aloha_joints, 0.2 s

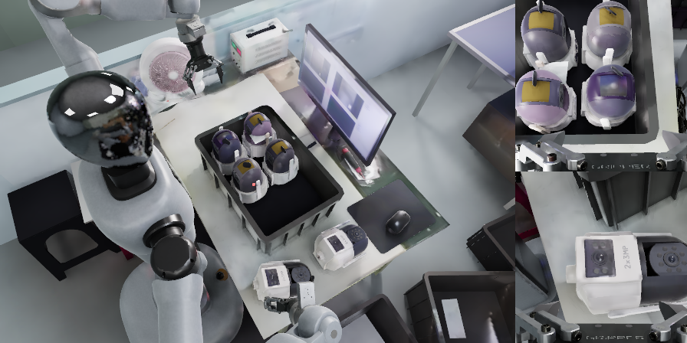R joints -157 18 103 118 30 -23 -68, 229 -342 181, 4 50 -87, 91 -37 -17, 102. L joints 64 51 -12 -105 -70 -6 72, 334 342 408, 2 -37 -93, -100 -5 0, 101. Camera 32 -534 1346, 26 45 -85, 87 -49 0
[1.126, 0.899, -0.213, -1.834, -1.215, -0.101, 1.256, 1.00, -2.741, 0.319, 1.793, 2.066, 0.528, -0.393, -1.191, 1.00]

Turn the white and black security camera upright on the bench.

[1.126, 0.899, -0.213, -1.834, -1.215, -0.101, 1.256, 1.00, -2.783, 0.249, 1.829, 2.034, 0.541, -0.371, -1.227, 1.00]
